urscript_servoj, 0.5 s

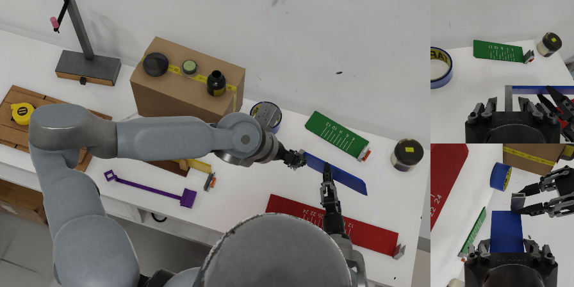R joints -77 64 -7 100 -92 -20 0, 492 -71 117, 94 30 -14, 3 35 94, 64. L joints 9 -45 56 -101 -115 26 -35, 504 10 113, 38 -45 -81, -33 -88 34, 41. Camera -80 18 1300, 42 15 -90, 34 -94 0
servoj([-1.3437, 1.1175, -0.1207, 1.7401, -1.6011, -0.3572, -0.0062]) # right
rq_move(95) # right
servoj([0.1616, -0.7829, 0.9695, -1.7571, -2.0016, 0.4526, -0.6146]) # left
rq_move(153) # left

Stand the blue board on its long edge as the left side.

servoj([-1.3436, 1.1176, -0.1207, 1.7400, -1.6020, -0.3569, -0.0055]) # right
rq_move(113) # right
servoj([0.1396, -0.7867, 1.0032, -1.7520, -2.0154, 0.4357, -0.6058]) # left
rq_move(255) # left
